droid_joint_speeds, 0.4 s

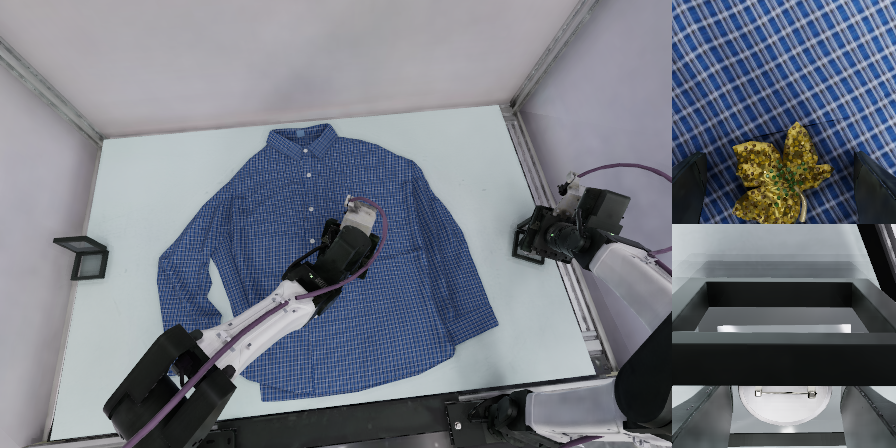R joints -28 102 57 -15 -1 -3, 339 -480 24, 45 -21 -87, -41 -91 1, 46. L joints -48 121 75 1 -14 -13, 372 -53 26, 65 -35 -68, -48 -88 0, 61. Camera 149 0 754, 37 -4 -93, -10 -99 0

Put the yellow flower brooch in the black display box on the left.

[-0.01, -0.29, 0.10, -0.40, -0.01, 0.00, 0.42, 0.00, 0.00, 0.00, 0.00, 0.00, 0.00, 0.28]
